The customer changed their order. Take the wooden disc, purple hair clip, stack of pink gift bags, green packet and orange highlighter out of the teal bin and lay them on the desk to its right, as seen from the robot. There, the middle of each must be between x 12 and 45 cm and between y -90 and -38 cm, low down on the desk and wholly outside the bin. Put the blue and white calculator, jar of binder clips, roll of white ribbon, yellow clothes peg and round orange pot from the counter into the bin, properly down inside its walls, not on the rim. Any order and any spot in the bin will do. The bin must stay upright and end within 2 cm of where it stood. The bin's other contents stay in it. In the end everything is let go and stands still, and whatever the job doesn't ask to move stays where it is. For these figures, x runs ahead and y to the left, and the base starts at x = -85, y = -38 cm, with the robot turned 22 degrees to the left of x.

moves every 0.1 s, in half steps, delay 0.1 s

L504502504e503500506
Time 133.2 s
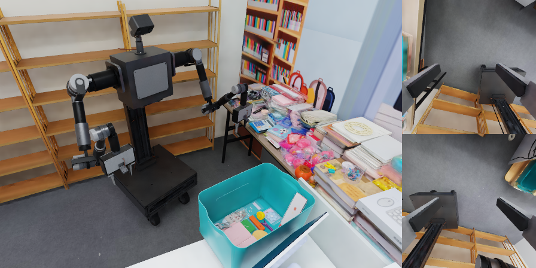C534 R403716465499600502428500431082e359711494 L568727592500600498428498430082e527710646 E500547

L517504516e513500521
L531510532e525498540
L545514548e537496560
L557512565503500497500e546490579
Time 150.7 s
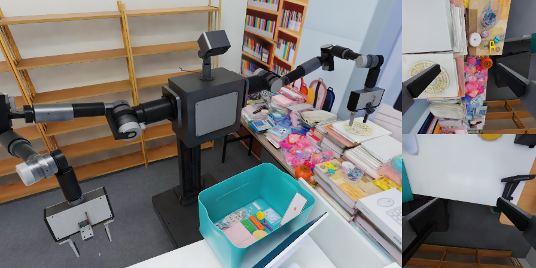C534 R420670350509599485414500449082e341604411 L692658499503600491405500468082e676595592 E500547

hold
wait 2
R517498507
R531498514
R555498528
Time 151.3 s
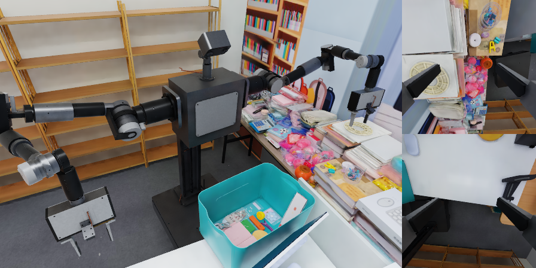C534 R422670350509598485413500450082e342602410 L692658498503600491405500468082e677595592 E500547

R579496539498498499500
R596494549
R607494556
R608494556
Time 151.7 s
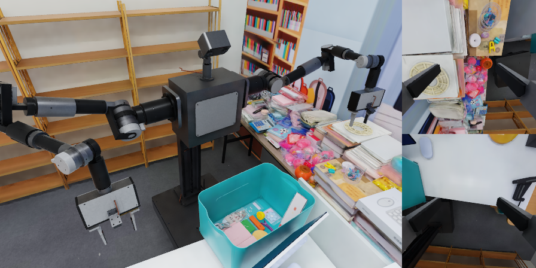C534 R441668359510598484413501450082e351591404 L692658498503600491405500469082e677595592 E500547

R609494555497498501500
R609494555
R611494556
R611496556499496502500
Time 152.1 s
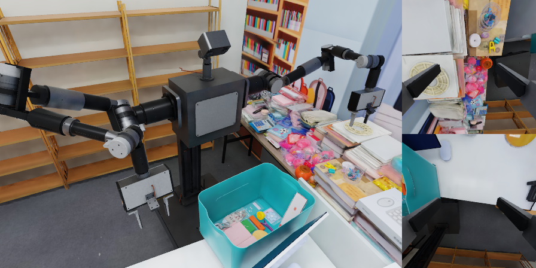C534 R465667371511598483413501450082e371575395 L692658498503600491405500469082e677595592 E500547

R611496556
R611494556497496501500e632440489
R610496557e634446497
R611494556
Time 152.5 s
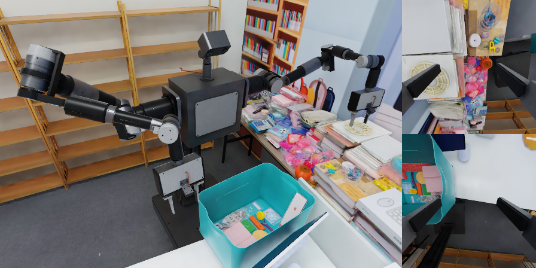C534 R489666383511598483414501449082e397563391 L692658498503600491405500469082e677595592 E500547

R613494557497498501500
R613494557497498501495
R612496558497498501495
R613496557
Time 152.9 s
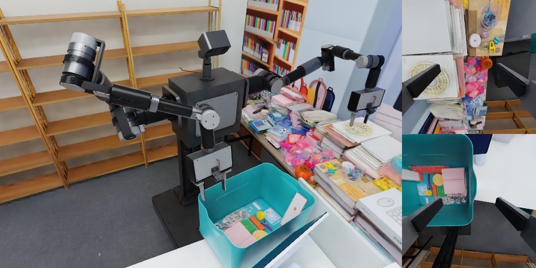C534 R514664395511598481414500449078e425556392 L692658498503600491405500469082e677595592 E500547

R613496557
R613496557498498499500
R612496558
R601496552
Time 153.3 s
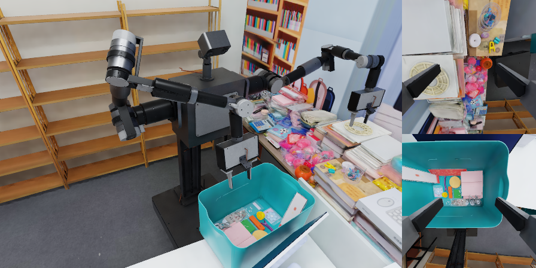C534 R538662407512597480415500448077e449556398 L692658498503600491405500469082e677595592 E500547

R587500546498498499500
R562498532
R538500522
R516502512
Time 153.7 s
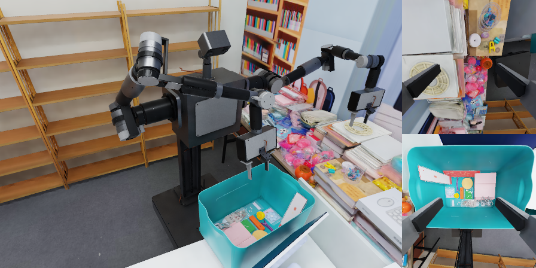C534 R555661416513597480415501447077e465558405 L692658498503600491405500469082e677595592 E500547

R505500503
R500500500
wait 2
R510516499504500500492
R518528497507500500492
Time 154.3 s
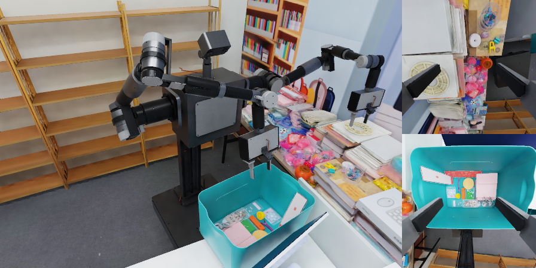C534 R556662416513597480415501447074e467560405 L692658498503600491405500468082e677595592 E500547

R534552494514500499485
R548574493519500499486
R553590492523502500480
R561596491526502499483e546614446
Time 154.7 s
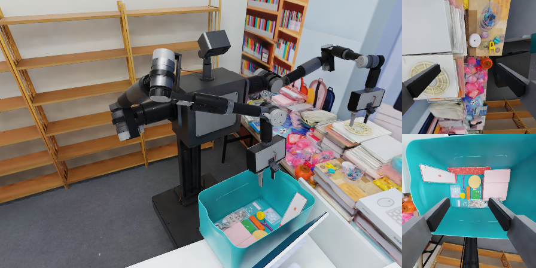C534 R565674415514599492415508448049e473571398 L692658498503600491405500469082e677595592 E500547

R552604494526502499482e539622449
R545608498526504499485
R532614498513502501500
R519622499
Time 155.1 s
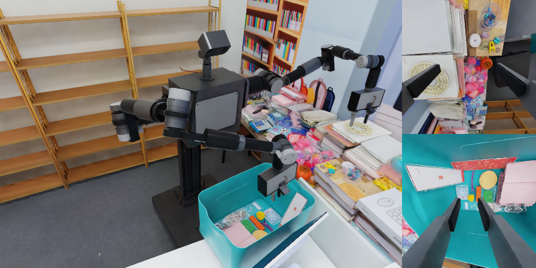C534 R576695413515598508414517452025e481594389 L692658498503600491405500469082e677595592 E500547

R508626502
R500628507e519594491
R501612503e514590492
R500600504
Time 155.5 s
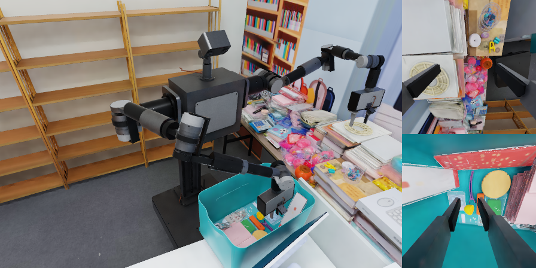C534 R578722413514599508414517451025e487612388 L692658498503600491405500469082e677595592 E500547

R499570506
R500544504
R501520503
R499506502e496514495
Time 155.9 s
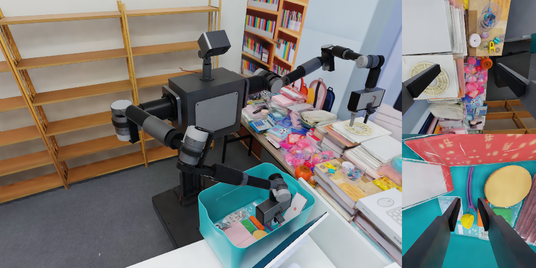C534 R578734413515599509414517452025e489622389 L692658498503600491405500469082e677595592 E500547

Re494510494
hold
hold
hold
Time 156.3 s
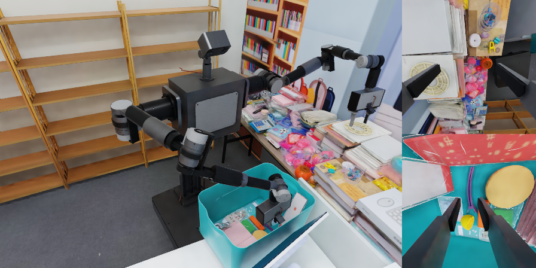C534 R579735413515598509414517451025e489624388 L692658498503600491405500469082e677595592 E500547

R502514501
R502530504498498499500
R503540506
R504546509500496500500
R503540506e501548503
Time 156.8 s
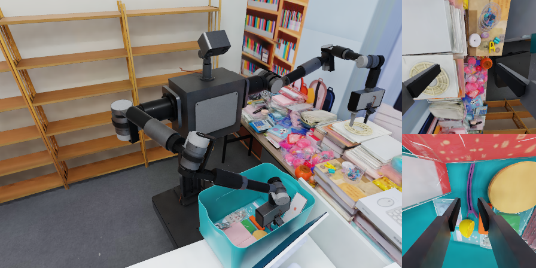C534 R579741414515598509415517450025e490628389 L692658498503600491405500469082e677595592 E500547

R503532506e497546501
R503520506
R502512504
R502510501
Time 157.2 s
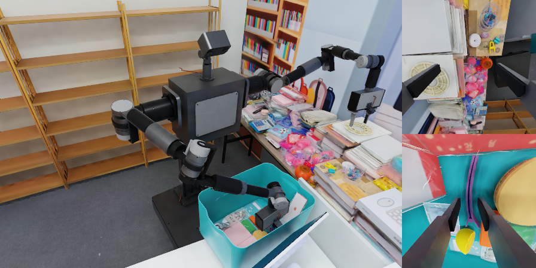C534 R580747415515598509415517449025e490635390 L692658498503600491405500469082e677595592 E500547

R500510500
R500506500500500500476e495516497
R502502501500500500476e495514497
R502500504501500498492
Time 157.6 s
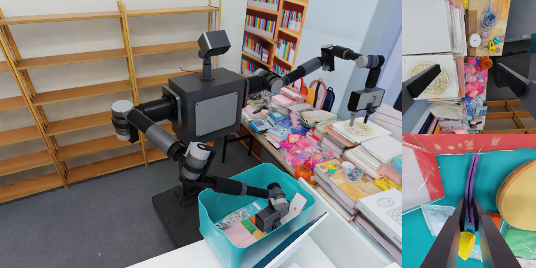C534 R580748415515598509416517449008e490637390 L692658498503600491405500469082e677595592 E500547

R500500500500500500492
R498500499500500500492
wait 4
R500484500
R500468500
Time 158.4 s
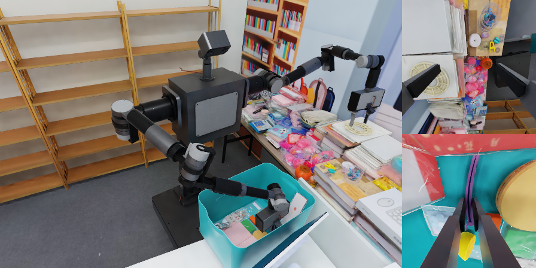C534 R580748415515598509416518449008e489637390 L692658498503600491405500469082e677595592 E500547

R501450498
R499438497
R498410496e484456484
R497388494e479446481
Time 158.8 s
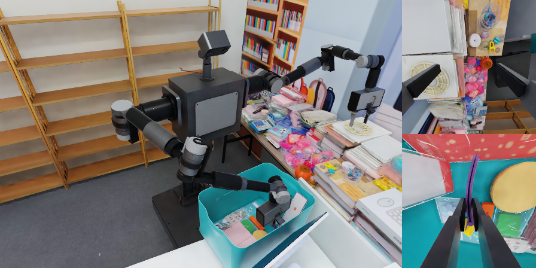C534 R579736415515598509416517449008e488629388 L692658498503600491405500469082e677595592 E500547

R498376496
R497372494
R496370491
R496370491
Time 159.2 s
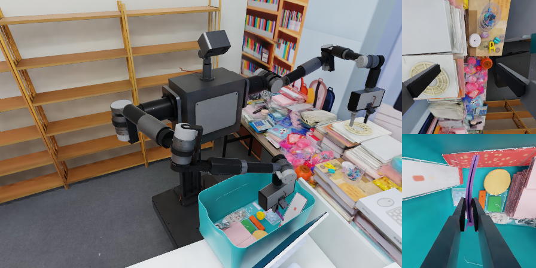C534 R578710414515598509415517449008e483615385 L692658498503600491405500469082e677595592 E500547

R476376481
R458384473
R429410459
R406436443
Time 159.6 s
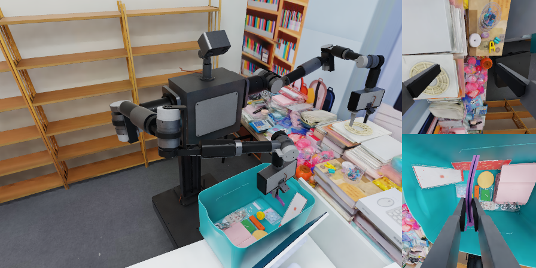C534 R571685411515598509416518449008e474601381 L692658498503600491405500468082e677595592 E500547

R394462440
R390482435
R385494435
R385500435
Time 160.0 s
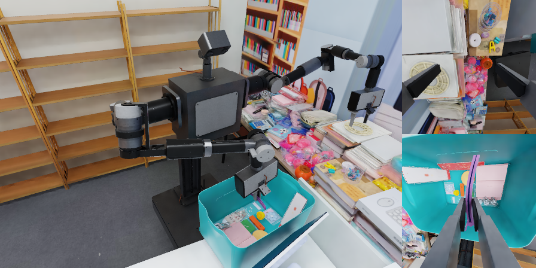C534 R548677399515598509416518449008e451594372 L692658498503600491405500468082e677595592 E500547

R384502437
R382502436
R385502435
R386502438
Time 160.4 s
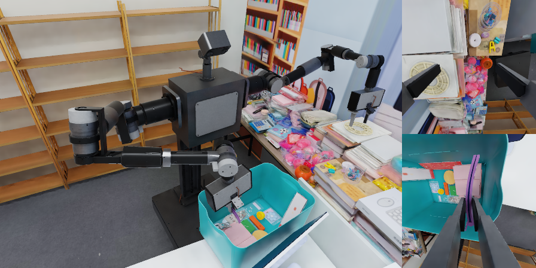C534 R524678385516598509416518449008e424595368 L692658498503600491405500468082e677595592 E500547

R384506437
R385508435e385506518
R389524437e392512522
R392536439
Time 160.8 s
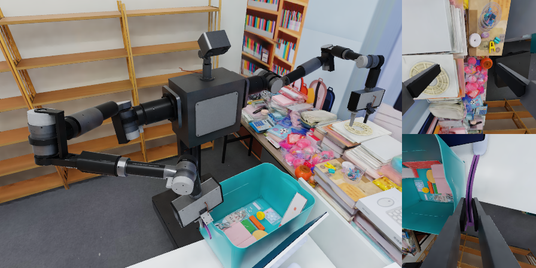C534 R499680372515598509416518449008e400597370 L692658498503600491405500468082e677595592 E500547

R397552442
R403566443
R409580449
R414588452
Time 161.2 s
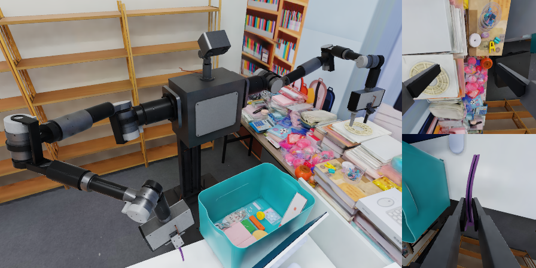C534 R478692360516598509416518448008e381604374 L692658498503600491405500468082e677595592 E500547

R418590454
R418590454
R418590454
R418592454
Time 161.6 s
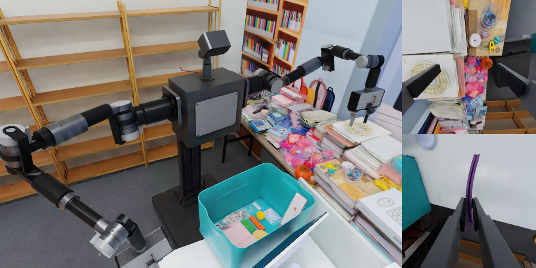C534 R461711349516598509416518448008e371612378 L692658498503600491405500468082e677595592 E500547

R420590455
R423588457
R440580467
R458574480
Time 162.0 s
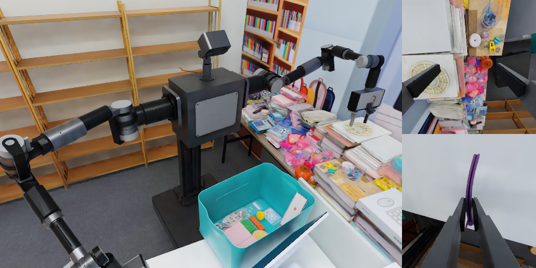C534 R444730339516598508416518449008e367619380 L692658498503600491405500468082e677595592 E500547

R480568491
R493568500
R496552502
R500536504
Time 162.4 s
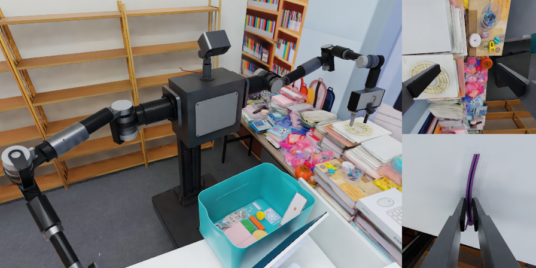C534 R440744337516598508416518449008e369623378 L692658498503600491405500468082e677595592 E500547

R499522502e512502491
R500514500e511498493
R500506500500500500518
R499502502500500500518
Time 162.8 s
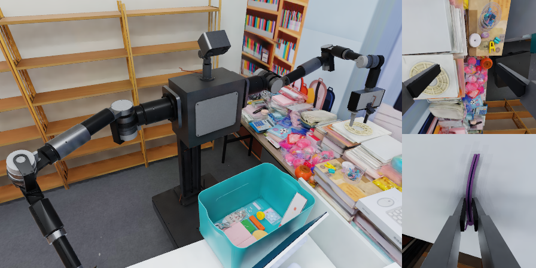C534 R440748337516598509416518449012e371625377 L692658498503600491405500468082e677595592 E500547

R500500500500500500509
hold
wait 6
R500482500
R500464500
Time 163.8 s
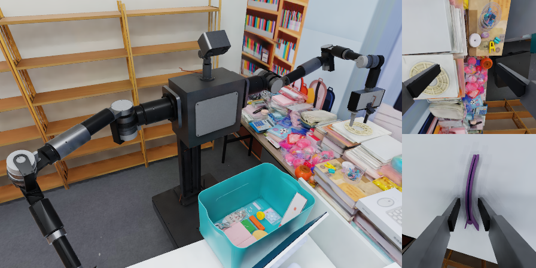C534 R440748337515598509415518450025e371624377 L692658498503600491405500468082e677595592 E500547

R510440503
R520420509
R549412524
R571410537
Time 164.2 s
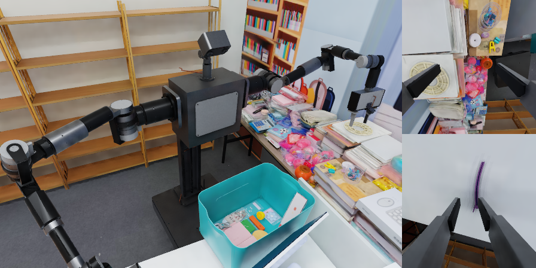C534 R443735340515598509415518450025e369619379 L692658498503600491405500468082e677595592 E500547

R579408544
R580406545
R582406546500498500506
R584406547500498500506
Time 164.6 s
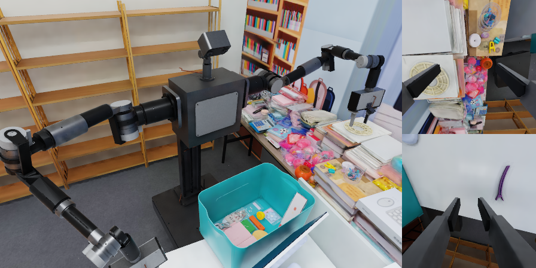C534 R459715350515598509415518451028e372611378 L692658498503600491405500469082e677595592 E500547

R582408546
R582408546
R587414549
R591422554
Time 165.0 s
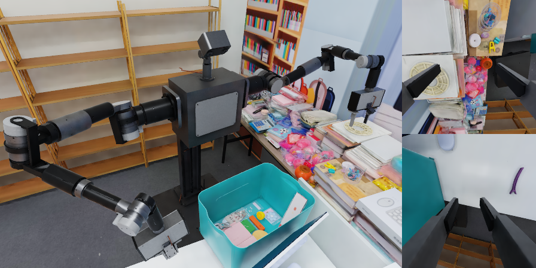C534 R477695360515598510415518451031e382603374 L692658498503600491405500469082e677595592 E500547

R597438559497498501500e588446484
R603452565495498504500e604444484
R606468569494498506500
R610484573496496507500
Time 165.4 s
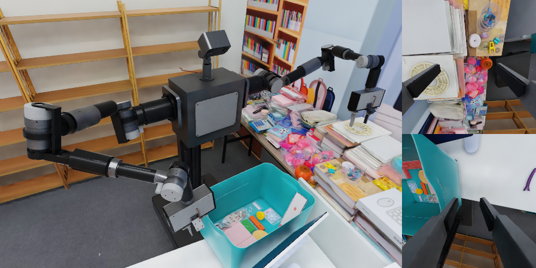C534 R498683373513599508414515451031e401592371 L692658498503600491405500469082e677595591 E500547

R609492575496496507500
R609496575497498505500
R608498577497498505500
R608500577496498507500
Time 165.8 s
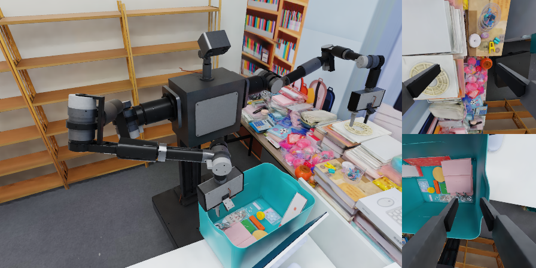C534 R521680389509599505414510450031e429587371 L692658498503600491405500469082e677595591 E500547

R609500575496498507500
R611500576496498507500
R608512577496498507500
R607524574496498507500
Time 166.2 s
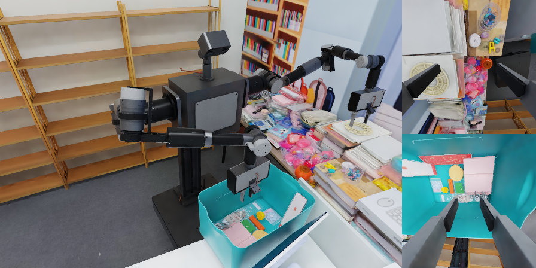C534 R545680404504600502414505450031e458587379 L692658498503600491405500469082e677595591 E500547

R596554570497498505500
R586580564498498503500
R554606543
R532624525
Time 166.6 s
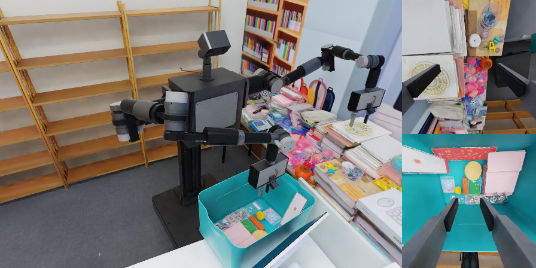C534 R564693418501600500414501449031e482595389 L692658498503600491405500469082e677595591 E500547

R511632513
R499632506
R497618505
R498606503e513586498
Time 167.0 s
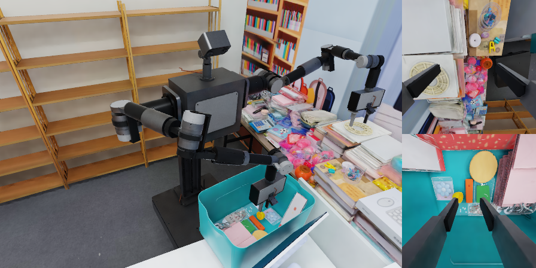C534 R567720420500600500414501448031e489611391 L692658498503600491405500468082e677595592 E500547

R496574502e505572496
R495548504
R498524503
R499506502
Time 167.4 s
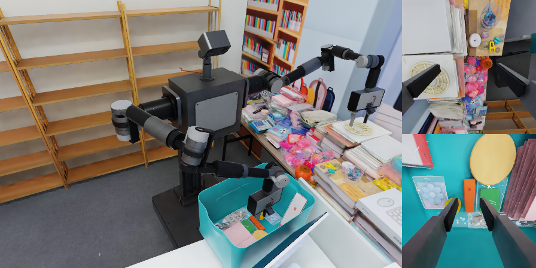C534 R567734420500600500414500448031e491623390 L692658498503600491405500468082e677595592 E500547

hold
hold
R502516501
R502530501
R501538503
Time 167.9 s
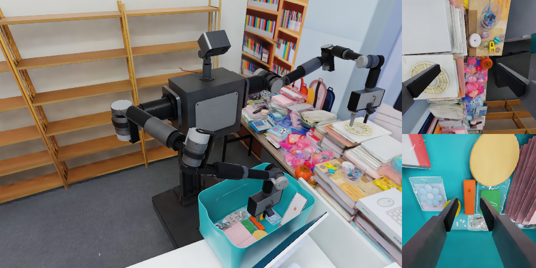C534 R567737420500600501414500449031e491625391 L692658498503600491405500468082e677595592 E500547

R501544503
R498540503e499550502
R498532503e496550500
R501520505
